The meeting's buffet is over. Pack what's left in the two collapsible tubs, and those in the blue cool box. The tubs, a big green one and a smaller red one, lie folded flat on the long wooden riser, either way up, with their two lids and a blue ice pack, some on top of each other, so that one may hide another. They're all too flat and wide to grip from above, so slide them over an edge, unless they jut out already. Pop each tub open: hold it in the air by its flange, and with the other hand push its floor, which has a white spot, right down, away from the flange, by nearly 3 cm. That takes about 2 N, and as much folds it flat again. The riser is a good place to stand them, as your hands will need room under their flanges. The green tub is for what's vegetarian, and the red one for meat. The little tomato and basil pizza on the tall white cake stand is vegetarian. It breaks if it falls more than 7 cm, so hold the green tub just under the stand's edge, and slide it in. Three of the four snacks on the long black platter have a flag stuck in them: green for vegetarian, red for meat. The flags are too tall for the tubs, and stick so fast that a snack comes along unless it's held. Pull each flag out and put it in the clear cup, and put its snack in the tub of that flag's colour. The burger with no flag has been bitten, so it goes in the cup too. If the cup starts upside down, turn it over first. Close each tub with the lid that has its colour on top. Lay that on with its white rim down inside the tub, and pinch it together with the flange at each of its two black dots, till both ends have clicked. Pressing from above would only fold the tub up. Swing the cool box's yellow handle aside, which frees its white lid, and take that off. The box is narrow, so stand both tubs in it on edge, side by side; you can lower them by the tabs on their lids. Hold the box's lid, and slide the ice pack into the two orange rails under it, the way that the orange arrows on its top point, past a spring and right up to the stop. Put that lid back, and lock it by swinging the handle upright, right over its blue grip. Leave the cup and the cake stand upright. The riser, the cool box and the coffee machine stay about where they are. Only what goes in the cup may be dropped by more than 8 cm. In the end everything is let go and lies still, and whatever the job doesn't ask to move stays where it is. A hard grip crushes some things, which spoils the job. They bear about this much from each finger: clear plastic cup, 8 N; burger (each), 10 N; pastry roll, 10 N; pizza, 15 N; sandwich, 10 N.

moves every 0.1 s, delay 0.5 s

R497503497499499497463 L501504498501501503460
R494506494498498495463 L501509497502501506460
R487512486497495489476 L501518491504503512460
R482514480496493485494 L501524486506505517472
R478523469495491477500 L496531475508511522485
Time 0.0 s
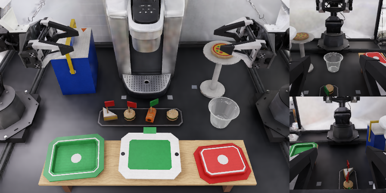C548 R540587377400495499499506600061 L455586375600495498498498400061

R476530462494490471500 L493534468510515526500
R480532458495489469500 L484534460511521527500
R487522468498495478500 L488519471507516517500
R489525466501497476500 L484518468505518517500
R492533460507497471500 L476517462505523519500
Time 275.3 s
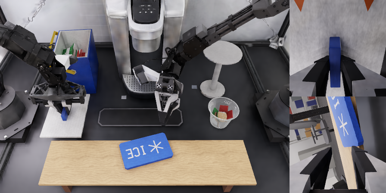C548 R511638352477535409521593530025 L433651371501600500600499501012

R502500497
R503500497
R503500497
R503499497
R503500497
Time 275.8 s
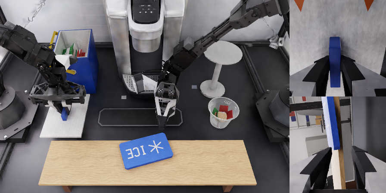C548 R510645354480523405510597522025 L433651371501600500600499501012

R502500498
hold
hold
hold
hold
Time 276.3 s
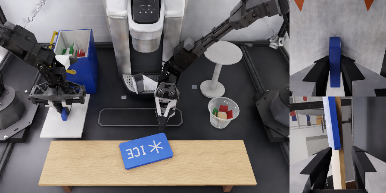C548 R510645354480522405509597521025 L433651371501600500600499501012

R500500496500501500500
R500500491499502500500
R499499487500503500500
R499498485500504501500
R497497486501503501500
R496494489
R496494491
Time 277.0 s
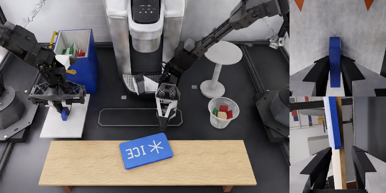C548 R511645352479521404509598519025 L433651371501600500600499501012

R496494492
R497493496
R498493498
R498493500
R498493501
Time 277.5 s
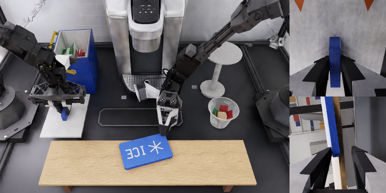C548 R511647346476521405511598519025 L433651371501600500600499501012

R498493501
R498493501
R499496501
R499497500
hold
hold
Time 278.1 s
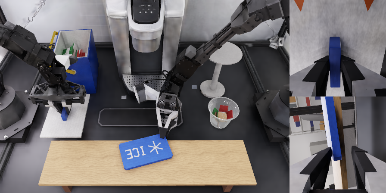C548 R510647345476521405511598519025 L433651371501600500600499501012

hold
hold
R500500500500500500474
R500500500500500500474
R500500500500500500487
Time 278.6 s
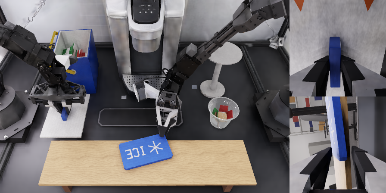C548 R510645345475521405510598519025 L433651371501600500600499501012

R500500500500500500489
R500500500500500500489
R500501500500500500489
hold
hold
R500494500 L501493499500502500490
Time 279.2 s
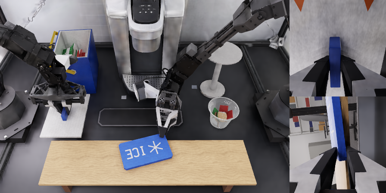C548 R510645345475521405510598519011 L433651371501600500600499501012

R500487500 L504485498500504500490
R503473499499501500490 L510467495500509499490
R505463498499502500490 L514454492500513498490
R519457493494509499490 L526446486501525496490
R530455489490516498491 L536445481502535494490
R541455486487521496491 L550457474502548492490
R548456486486524496491 L559469470502555491490
R555464495487522495491 L564477468502559490490
R559474506487519494491 L566478467502560490490
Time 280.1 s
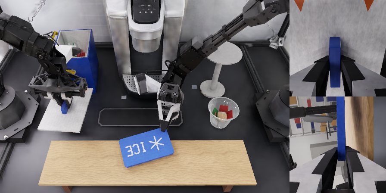C548 R511635344473520406511598518009 L436640370502600500599498488012

R553486515490513494491 L563480468502555490490
R545493520492510494491 L558481469501550490490
R528499517495507495491 L547483474500541492490
R515502513496504496491 L539485477500533493490
R499505507497502497491 L528489483500523495490
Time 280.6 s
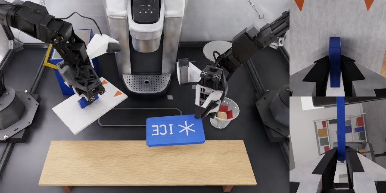C548 R532615339447505415516599496009 L460625360512599496560489421012

R489506506498501497491 L520490486499515496490
R489507504499500497491 L511491490499508497490
R491504503 L506492494499504497490
R494504502 L503493495499502497490
R495504501 L502493495
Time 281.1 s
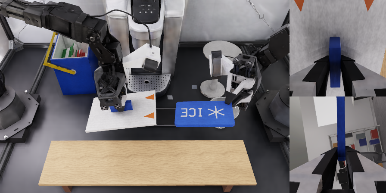C548 R547611344438501422519597485009 L482620351516598487496487401012

R495504501 L502493495
R495504502 L502493495
R496502501 L502493496
R498501501 L501495498
L501496499
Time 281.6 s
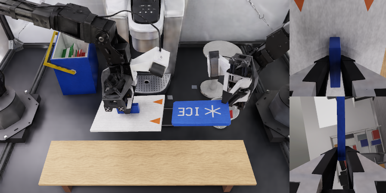C548 R545611345437501422521597484009 L485620349516598485487487402012

L500496500
L500496500
L500497500
hold
hold
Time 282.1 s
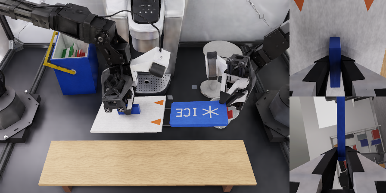C548 R544612345438501422522596484009 L486619348517597484485487402012

hold
hold
hold
R496500499499500500491
R492501498498500501491
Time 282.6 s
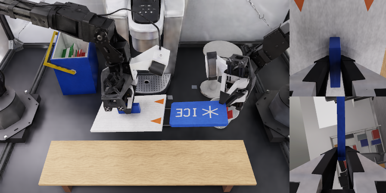C548 R544612345438501422522596484009 L486618348518597484485487402012

R490501498
R490501499
R490500501
R490500501
R491500501
R491501501
R490501501
R489500501
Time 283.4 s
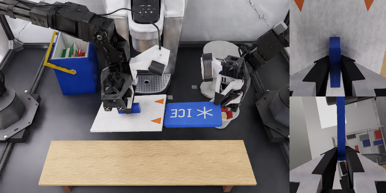C548 R540613345437500422521596483009 L486618348518597484485487402012

R489501501
R489502500
R488502501
R488502501
R486502501
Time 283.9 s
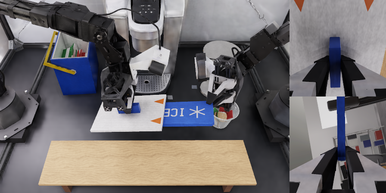C548 R536613346437499422521596482009 L486618348518597484485487402012

R485502501
R484502501
R484502502
R484502502
R484502502
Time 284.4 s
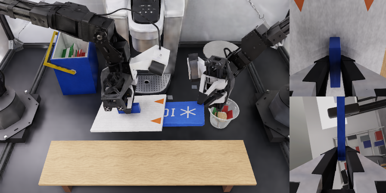C548 R531614347437499422521596482009 L486618348518597484485487402012

R484502501
R483502502
R483502502
R483501502
R484501502
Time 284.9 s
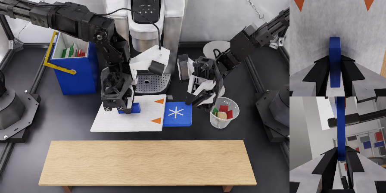C548 R524615347437499422521596482009 L486618348518597484485487402012

R485501502
R491500502
R496499500
R499498500
hold
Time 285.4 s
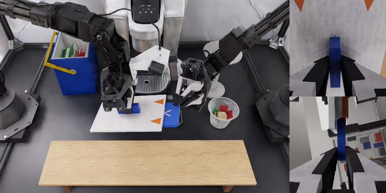C548 R517616348438499422521596483009 L486618348518597484485487402012

R500498500
R500498500
R500498500
hold
hold
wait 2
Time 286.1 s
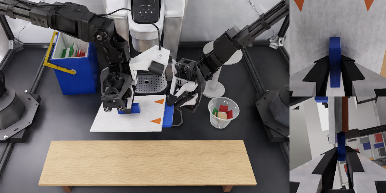C548 R514617349437499422521596482009 L486618348518597484485487402012

hold
hold
R501498500500499500521
R501498500499499500521
R500498500499500501517
R500499500
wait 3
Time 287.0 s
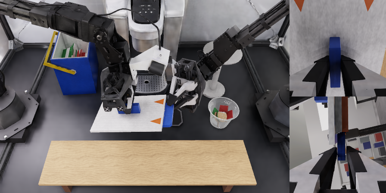C548 R514617348438500422522596482020 L486618348518597484485487402012

R508500500
R515499500500500499500
R524498499
R530498499
R522497497501506499500
